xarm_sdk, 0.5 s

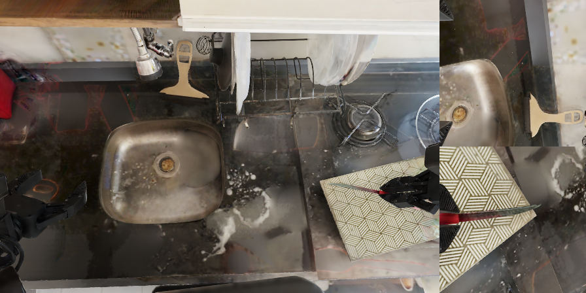R 321 -408 138, 16 39 -91, 92 -38 -1, 13. L 367 330 163, 76 -24 -60, -28 -96 4, 103. Camera 144 8 845, 39 -3 -92, -2 -100 2
right.set_servo_cartesian([320.6, -407.7, 137.6, -179.7, -25.2, 67.2])
right.set_gripper_position(108)
left.set_servo_cartesian([367.3, 330.2, 162.5, 176.5, -52.8, -13.4])
left.set_gripper_position(850)

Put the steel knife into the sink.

right.set_servo_cartesian([331.1, -335.6, 138.4, -180.1, -25.0, 68.4])
right.set_gripper_position(0)
